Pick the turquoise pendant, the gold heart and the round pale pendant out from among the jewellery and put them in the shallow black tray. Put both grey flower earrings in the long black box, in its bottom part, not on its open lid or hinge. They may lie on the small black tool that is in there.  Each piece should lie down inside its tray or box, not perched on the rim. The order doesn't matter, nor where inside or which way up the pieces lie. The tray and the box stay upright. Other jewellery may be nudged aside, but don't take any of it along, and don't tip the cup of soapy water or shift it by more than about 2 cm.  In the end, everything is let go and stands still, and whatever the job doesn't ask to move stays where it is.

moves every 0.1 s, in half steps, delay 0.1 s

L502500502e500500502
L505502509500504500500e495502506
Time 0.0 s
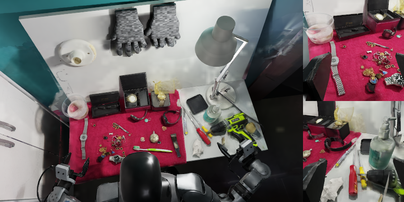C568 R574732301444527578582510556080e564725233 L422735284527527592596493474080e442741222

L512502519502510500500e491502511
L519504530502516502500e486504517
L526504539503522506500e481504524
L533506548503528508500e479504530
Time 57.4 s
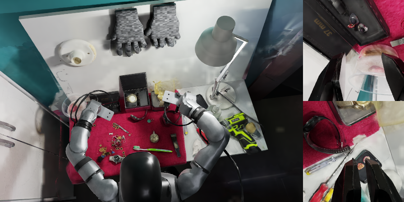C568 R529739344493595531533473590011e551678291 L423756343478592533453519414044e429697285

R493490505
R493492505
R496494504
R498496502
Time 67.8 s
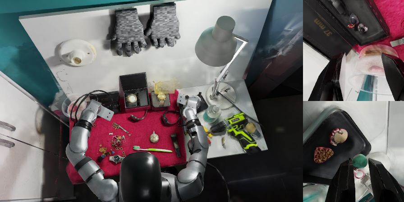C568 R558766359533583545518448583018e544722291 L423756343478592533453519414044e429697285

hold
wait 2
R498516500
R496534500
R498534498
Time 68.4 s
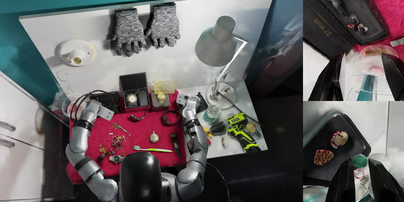C568 R556769360533583546516447584018e543722291 L423756343478592533453519414044e429697285

R502524498
R504506502
hold
R500496504502502502514
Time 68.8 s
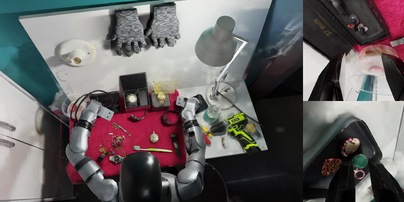C568 R557772359534583545516448584018e542723291 L423756343478592533453519414044e429697285

R498496504502502502509
R498496502500502502506
hold
R500486500
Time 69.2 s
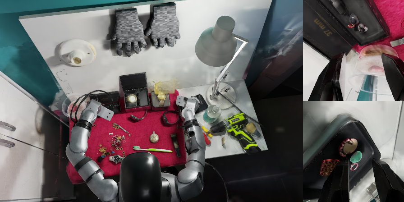C568 R557771360533583545517448583027e542723291 L423756343478592533453519414044e429697285

R500476500
R493456487502500500509
R487446470500500500509
R482436462502498498515
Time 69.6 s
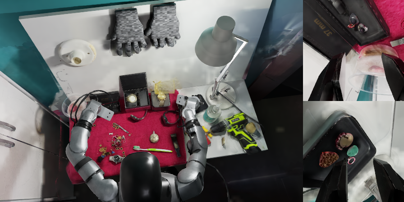C568 R557766357533584544519449584035e545723290 L423756343478592533453519414044e429697285

R476436461502498498511
R483458474502498498506
R491480487
R500496496
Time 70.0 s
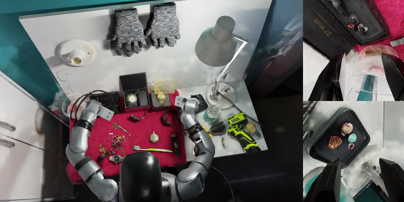C568 R553758353532583545517448584045e550723287 L423756343478592533453519414044e429697285

R506500497
R506500497
R506500497
R506500499
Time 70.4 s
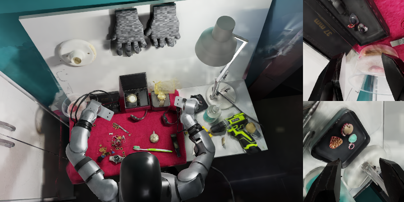C568 R553758352533583545517448584045e550723287 L423756343478592533453519414044e429697285

R504500498
hold
hold
hold
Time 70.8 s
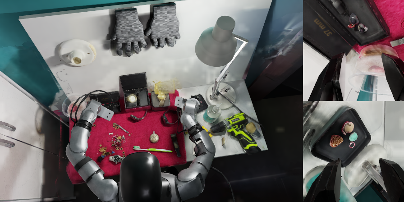C568 R554758352533583545517448584045e551723287 L423756343478592533453519414044e429697285

hold
hold
hold
hold
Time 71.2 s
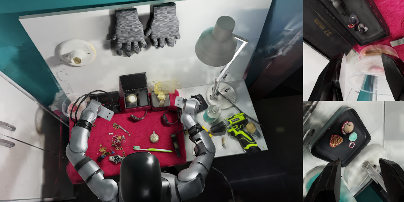C568 R554758352533583545517448584045e551723287 L423756343478592533453519414044e429697285

hold
hold
hold
hold
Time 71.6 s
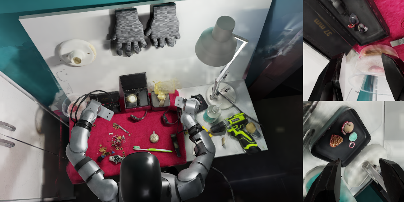C568 R554758352533583545517448584045e551723287 L423756343478592533453519414044e429697285

hold
hold
hold
hold
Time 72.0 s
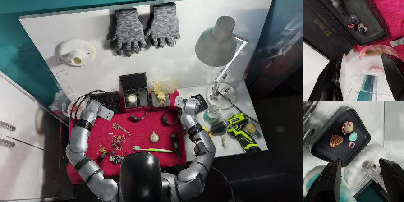C568 R554758352533583545517448584045e551723287 L423756343478592533453519414044e429697285

done
